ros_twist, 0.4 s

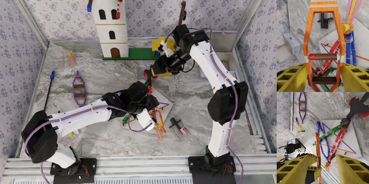R 346 -80 219, -7 62 -78, 32 -73 -61, 48. L 216 -41 141, 26 -58 -78, -34 70 -63, 54. Camera -152 2 953, 49 1 -87, -1 -100 -2

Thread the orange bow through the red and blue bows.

right_twist: {linear: {x: -0.001, y: 0.001, z: 0.000}, angular: {x: 0.01, y: 0.01, z: 0.00}}
right_gripper: {position: 0.049}
left_twist: {linear: {x: 0.027, y: -0.021, z: 0.011}, angular: {x: -0.10, y: -0.19, z: -0.11}}
left_gripper: {position: 0.014}
